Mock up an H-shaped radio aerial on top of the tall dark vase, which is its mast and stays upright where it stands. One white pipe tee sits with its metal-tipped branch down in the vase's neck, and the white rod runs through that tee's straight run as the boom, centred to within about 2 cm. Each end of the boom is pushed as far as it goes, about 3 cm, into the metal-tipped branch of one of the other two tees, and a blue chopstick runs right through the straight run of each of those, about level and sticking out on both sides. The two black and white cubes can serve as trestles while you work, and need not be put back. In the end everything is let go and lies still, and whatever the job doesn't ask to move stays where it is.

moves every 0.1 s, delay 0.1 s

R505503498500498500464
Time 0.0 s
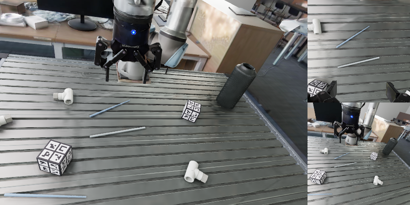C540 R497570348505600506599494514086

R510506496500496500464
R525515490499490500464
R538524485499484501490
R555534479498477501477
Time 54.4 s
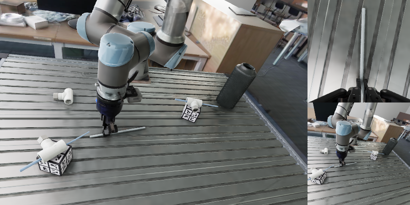C540 R488625350499600500538500408005

R500500500500500500495
R500500500500500500495
R500493500
R500487501
R493477510500506500495
R486469518500512500495
R472469538500524500495
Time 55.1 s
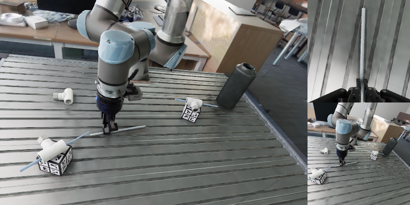C540 R488624350500600500538500408005

R460472556500535500495
R449477571500544500495
R443480581500550500495
R439482587500553500495
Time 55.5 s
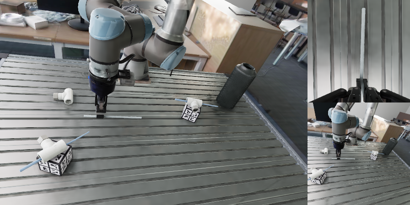C540 R479616362500600500512500401005

R438483589500554500495
R438483591500555500495
R438484591500555500495
R438484591500555500495
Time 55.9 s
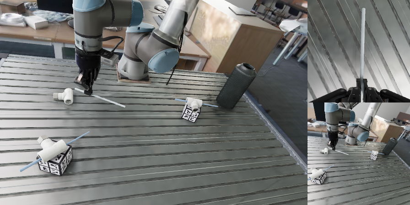C540 R464611384500600500468500405005

R438484591500556500495
R441484587500553501495
R444484583500551501495
R451486572500544501495
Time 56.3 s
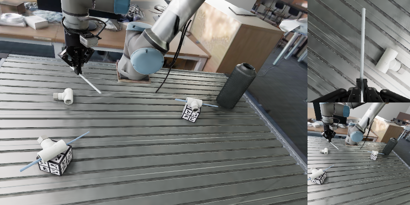C540 R449607406500600501429500430005

R457487563500538500495
R467490549500529500495
R474492538500523500495
R481495527500516500495
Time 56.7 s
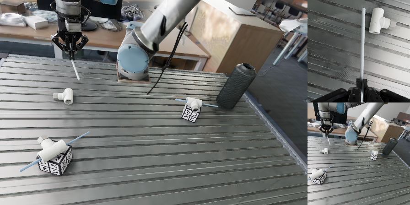C540 R439605420500600501411500454005

R486496520500512500495
R490497513500508500495
R493497509500506500495
R495498506500504500495
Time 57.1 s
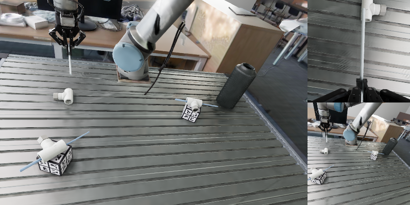C540 R435604427500600501406500467005

R497498504
R498499503
R499499502
hold
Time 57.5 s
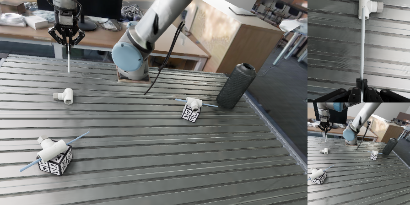C540 R434603428500600501405500470005

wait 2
R499506501
R499512501
R498529503
R498544504
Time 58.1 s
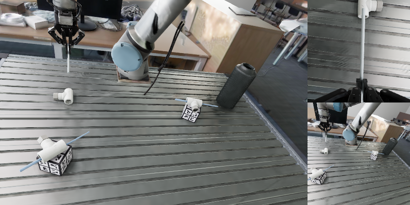C540 R434604429500600501405500470005

R498551504
R499553502
R502544496
R504534491
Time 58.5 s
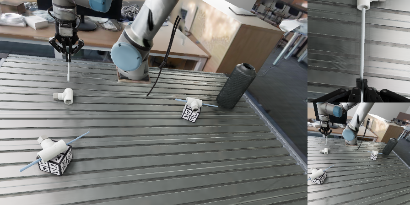C540 R433615430500600501405500470005

R506522486
R508513482
R508507483
R507504485
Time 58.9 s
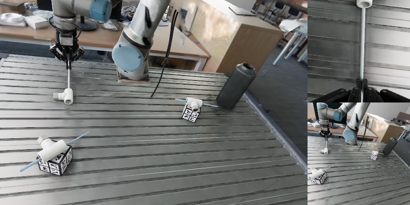C540 R434621428500600501405500470005

R506502488
R504502491
R503501493
R503501495
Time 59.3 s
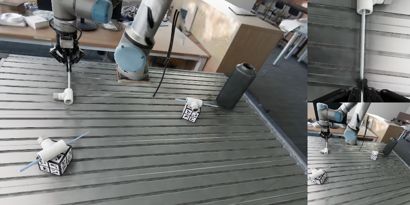C540 R435622424500600501405500470005

R502501497
R502501498
R501501499
hold
